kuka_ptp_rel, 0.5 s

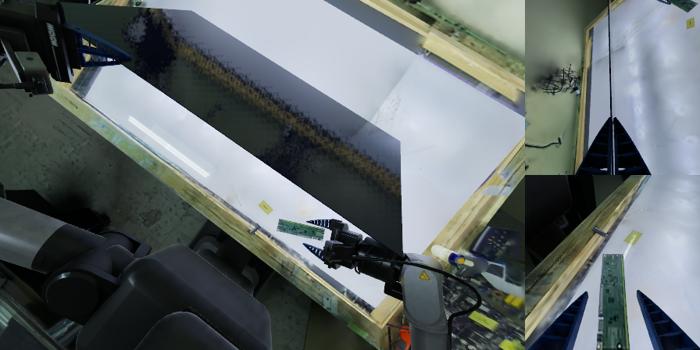R joints -45 -75 45 -101 47 -77 -1, 260 -126 31, -36 74 -57, 90 44 0, 62. L joints 80 101 104 -76 -26 -85 21, 357 387 335, 50 -65 -58, -76 -1 -65, 3. Camera 351 18 714, -5 10 -99, 58 -80 -11

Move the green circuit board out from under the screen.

R: PTP_REL {A1 0.29, A2 0.49, A3 0.70, A4 -0.27, A5 0.56, A6 0.87, A7 -0.19}
R: GRIP(62.5)
L: GRIP(0.0)
